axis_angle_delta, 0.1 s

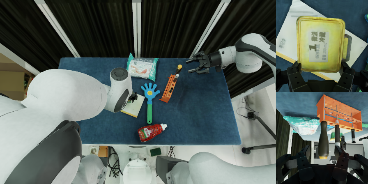R 583 -265 176, -12 89 -45, -99 -15 -2, 52. L 380 93 61, -1 -1 -100, 20 -98 1, 67. Camera 118 6 872, 38 2 -93, 7 -100 0

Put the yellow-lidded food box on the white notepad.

right position: 0.0 0.0 0.0; gripper: 5.2
left position: -1.5 -0.3 0.9; rotation: 0.35 -0.67 0.65 0.7; gripper: 2.7
